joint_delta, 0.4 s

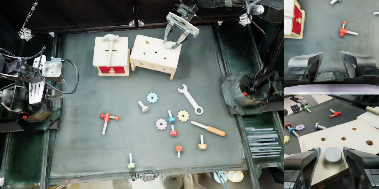R joints -62 23 14 63 90 -129, 212 -133 151, -68 63 -37, 69 72 -2, 40. L joints -2 -50 42 1 72 -3, 1 278 231, -1 -42 -91, -100 0 1, 36. Camera -244 20 825, 33 -2 -94, -8 -100 0

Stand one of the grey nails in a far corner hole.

R505467480460482543469 L500500500500500500501
